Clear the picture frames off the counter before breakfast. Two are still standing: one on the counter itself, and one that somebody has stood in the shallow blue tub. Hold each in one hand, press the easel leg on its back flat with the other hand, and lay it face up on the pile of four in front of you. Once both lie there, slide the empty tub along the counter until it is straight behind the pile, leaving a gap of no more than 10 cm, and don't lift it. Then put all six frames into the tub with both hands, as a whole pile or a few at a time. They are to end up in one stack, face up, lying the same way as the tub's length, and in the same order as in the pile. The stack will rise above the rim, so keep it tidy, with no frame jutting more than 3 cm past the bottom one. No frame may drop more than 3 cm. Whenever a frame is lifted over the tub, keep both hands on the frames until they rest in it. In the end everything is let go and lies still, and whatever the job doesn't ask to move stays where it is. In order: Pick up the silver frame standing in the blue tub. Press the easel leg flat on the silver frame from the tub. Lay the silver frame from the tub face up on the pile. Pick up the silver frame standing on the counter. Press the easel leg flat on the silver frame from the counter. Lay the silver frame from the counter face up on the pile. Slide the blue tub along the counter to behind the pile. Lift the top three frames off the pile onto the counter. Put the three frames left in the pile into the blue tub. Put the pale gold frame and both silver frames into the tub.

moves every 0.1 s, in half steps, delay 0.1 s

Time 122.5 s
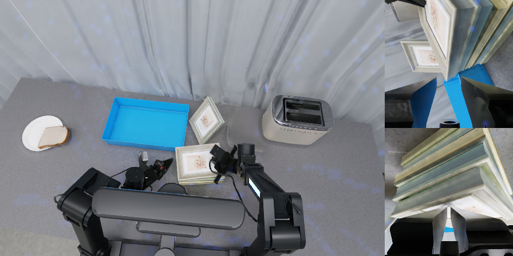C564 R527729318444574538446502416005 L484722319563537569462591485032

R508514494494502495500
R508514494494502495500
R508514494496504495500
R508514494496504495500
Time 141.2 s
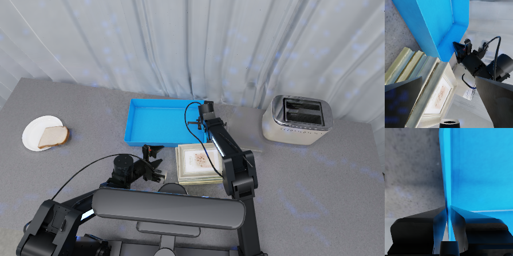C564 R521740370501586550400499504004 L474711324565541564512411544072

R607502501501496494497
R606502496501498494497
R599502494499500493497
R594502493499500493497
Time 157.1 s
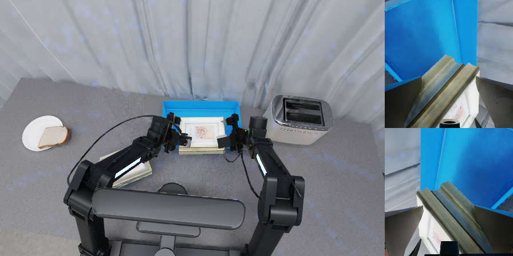C564 R542717357451564559521575437073 L490716358546564562515426565073

R378472559497464538500 L634452543499554460500
R373484542495464536500 L637464523501554462500
R373508512495464536500 L635488492498552461500
R370522495497464535500 L635502472499552460500
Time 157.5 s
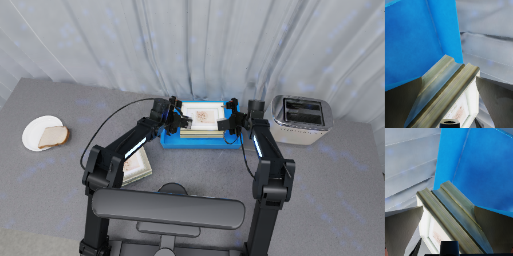C564 R543720375451564560519575436073 L491719376548563561516426565073

R369534480497462535500 L634514457499552460500
R369534477501462534500 L634514454504550459500
R369524475503462536500 L636504450504550459500
R370518472503462536500 L635496449504550459500
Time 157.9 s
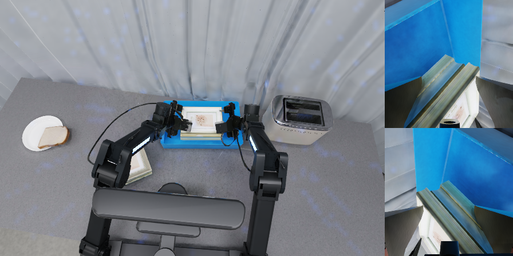C564 R543735376451565558519573434073 L491733378548565560517427566073

R370502472503462536500 L634482447504550459500
R368490470503462536500 L635470449504550459500
R384488474500466530500 L619470451500544464500
R399494474498472527500 L603480453497538470500
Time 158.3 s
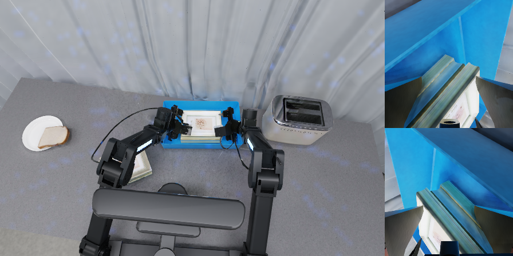C564 R543743377451565559519573435073 L491741378548564560517426566073

R398486475498472527500 L604472455497538470500
R398482475498472527500 L606470454497538470500
R396482474498472527500 L605470452496538468500
R396482474498472527500 L605470452496538468500
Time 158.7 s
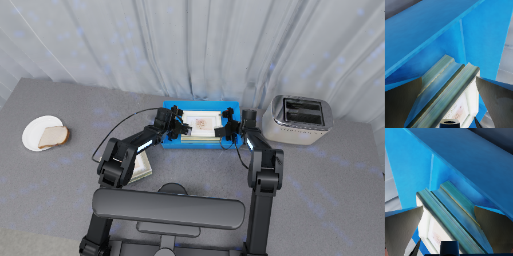C564 R543743377452565559519574435073 L491741379548564560517426565073

R396482474495472526500 L605470452496538468500
R395482472495470526500 L606470451496538468500
R397482471495470526500 L606470451496538468500
R397482471495472526500 L605468452496538468500
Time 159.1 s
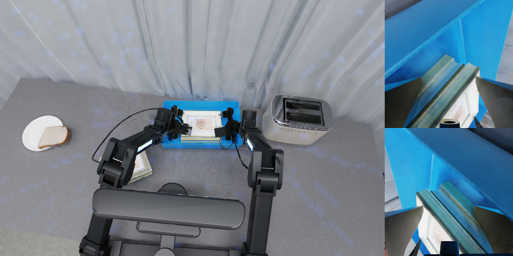C564 R543743377452565559519574435073 L491741379548564560517426565073

R395482472496472528500 L605470452496538468500
R431488483498484517500 L571480468496530478500
R465494494499496506500 L538490483496520488500
R490496497503502500500 L514498489499512493500
R514500499508506497500 L492502496506504498500
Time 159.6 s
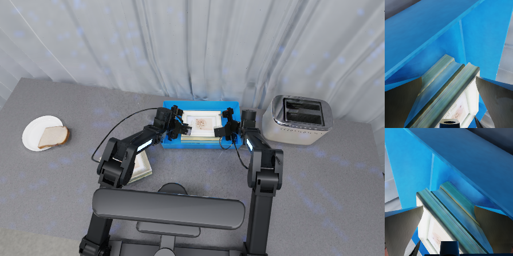C564 R543743377453565560519574436073 L491741379549564560518426565073

R510480500506502498500 L494482495506504498500
R507458502 L498460497
R508420501 L497422500
R507394502 L496394501
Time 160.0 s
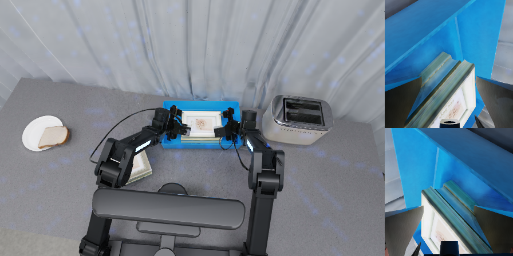C564 R544739376455564562519575437072 L490737378550562560518424563073

R483398488501494502500 L459400476500500497500
R455418471502486503500 L425420452500498497500
R400460446502476506500 L379464419499494496500
R359486432503468510500 L353488404505490494500
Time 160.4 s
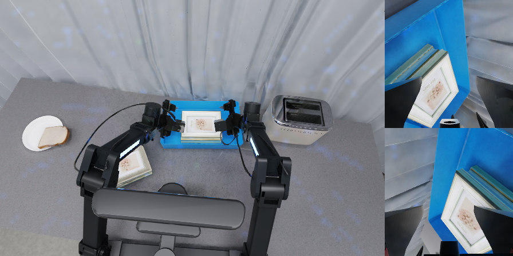C564 R540722374452562562521576439072 L481720371551561561515424563073

R338494428504464512500 L345496395508490491500
R342488433507464512500 L348490395511492491500
R349484435509466511500 L351484395512494493500
R347486433507466512500 L354486393512494493500
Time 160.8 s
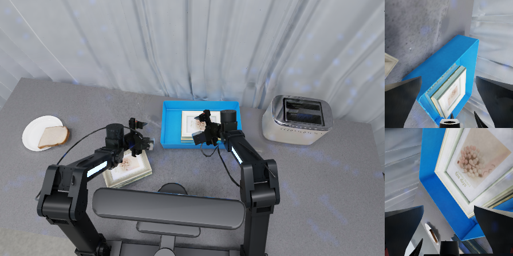C564 R510722361436559550529578445072 L449721350547557568505422562073

R343488431507466512500 L356490389512494493500
R343488431507468512500 L356492386512494493500
R345490433505468514500 L361492385514496495500
R346496432505468514500 L365494384513498497500
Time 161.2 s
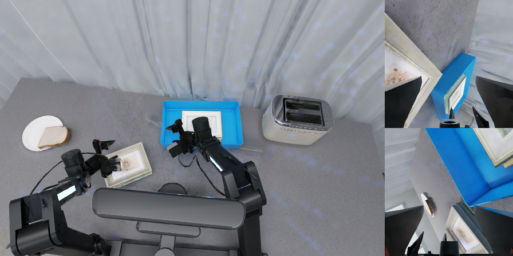C564 R480721348423552537535582455072 L419720329543551575497418557073

R381522448503476510500 L409522411510502497500
R415544465503482508500 L450550438508504497500
R457576487501492504500 L491580472505506496500
R482592499 L508590494506504501500
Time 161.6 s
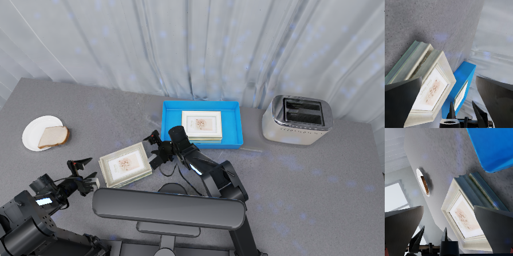C564 R459728339416548526537585461072 L402727314541547578493416554073

R488578501 L512574503505504504500
R488556501 L506554505
R491522505 L501526504
R494504505 L501510502
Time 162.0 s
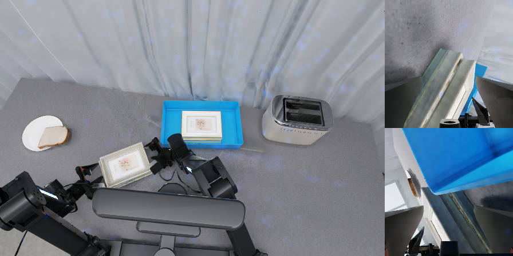C564 R457743338416548525537584461072 L403740314542545578495415552073

R499496506
R498496504 L503502498
L502502496
L504502495
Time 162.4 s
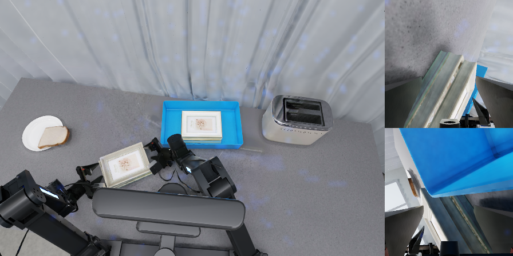C564 R457743338416547525536585462072 L403741315542545579495414551073

L505502496
hold
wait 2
R491506495 L509504505
R480510490 L519508508
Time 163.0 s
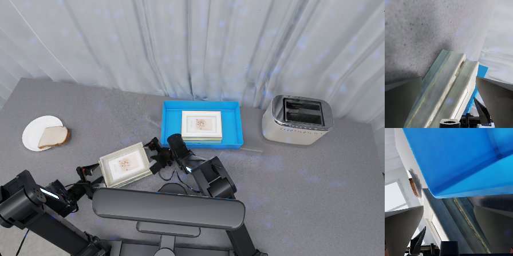C564 R457743339415547525536585462072 L404741314542545578494415552073

R455496461495488506500 L540496507500508487500
R437480435489474511500 L557482502502516476500
R438470426484468515500 L563474497501522469500
R428464407480460520500 L577464491503528462500
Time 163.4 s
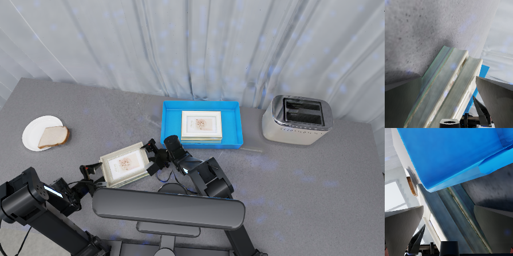C564 R454744337416548524537584461072 L406742316543546578493416554073

R429464408480460520500 L577464491503526462500
R430464410479460519500 L575464493505526464500
R429446411482460522500 L576450494508526461500
R426430411484458525500 L578438496509528460500
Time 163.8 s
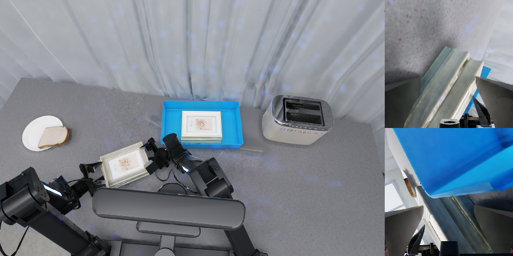C564 R453744337417550523538582457072 L406742316544549576492418557073

R427410409485458527500 L578418496511528459500
R427388409488458527500 L578404493512528460500
R426366411490458530500 L577388491513528462500
R426356411490458530500 L577380491513528462500
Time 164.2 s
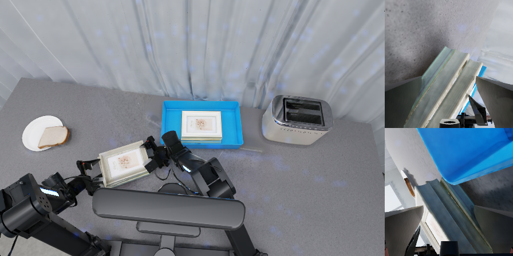C564 R454739337418553521540580455072 L406734317544549575492419558073

R430356413490460530500 L579380492512528460500
R434360412490460530500 L584384494512528460500
R454376424491464527500 L605398505511532461500
R474388437491466527500 L625412517510536464500
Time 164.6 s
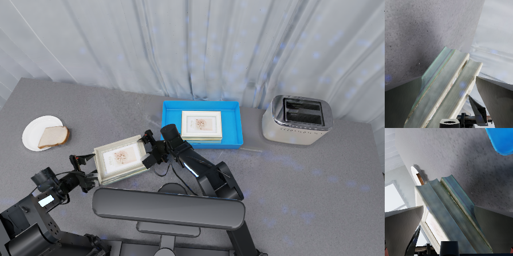C564 R455724337418552522539580454072 L406719318544549575493418557073

R500412454492472529500 L655434534506542465500
R516424465495474529500 L671448545506544468500
R525434470495476529500 L683456553504546469500
R522434473496474531500 L685458557505546471500
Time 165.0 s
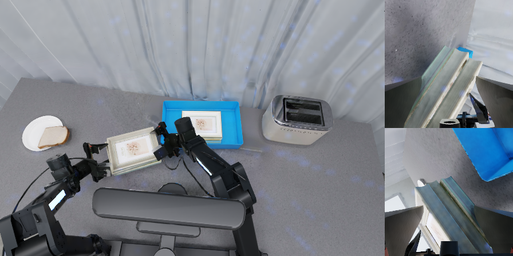C564 R471720345422555530536579449072 L421714328550550571498419558073

R519434475497474532500 L686456558506544472500
R514434476497472532500 L688452557506544475500
R510434477496472534500 L690450556506546475500
R506436478497470535500 L690450553507546477500
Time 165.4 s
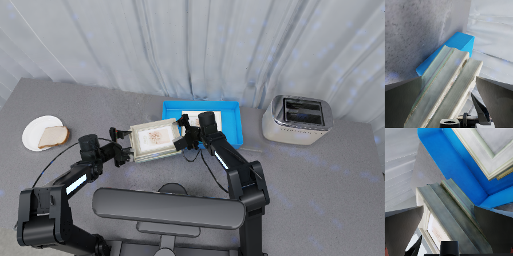C564 R493720355429556542530578446072 L443715342555552565503420560073

R500434480497470535500 L692450549509546475500
R498434484498470537500 L697448545506546475500
R493440488498470537500 L701450542506546475500
R490444490499470538500 L705450536504548476500
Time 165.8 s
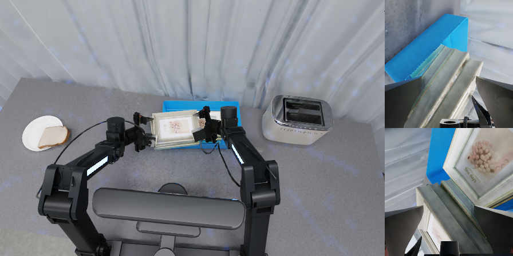C564 R515718365436557551525579444072 L463714357560552561509420559073

R485446494499470538500 L707450529504548476500
R480446497499470538500 L711448524503550475500
R461458492501468537500 L697462510505548474500
R443472486501464537500 L683474495504546472500
